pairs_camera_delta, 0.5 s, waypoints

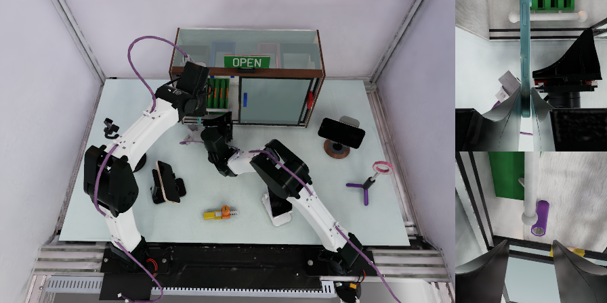R 5 -123 1109, 3 -76 65, -6 -65 -76, 44. L -96 -137 963, 5 -23 97, 100 4 -5, 10. Camera 955, -2 -51 -86

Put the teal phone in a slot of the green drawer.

R: position x=+0 y=-1 z=+3 rotation rx=+1.5 ry=-1.2 rz=+1.9 grip=+1 | L: position x=-1 y=+2 z=+2 rotation rx=-0.4 ry=-0.2 rz=+0.1 grip=-10
